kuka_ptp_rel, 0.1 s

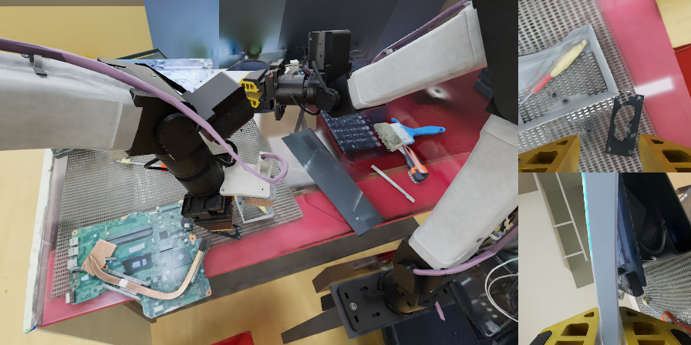R joints 8 105 51 27 -47 80, 424 -155 132, 50 81 -31, -31 -17 -93, 10. L joints -61 120 90 -44 14 44, 193 -82 62, -7 -37 -93, -96 27 -4, 39. Camera -21 -29 463, 55 -25 -79, -26 -96 13

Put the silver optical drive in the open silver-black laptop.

R: PTP_REL {A1 1.74, A2 1.90, A3 1.55, A4 1.32, A5 1.77, A6 1.47}
R: GRIP(0.0)
L: GRIP(40.2)
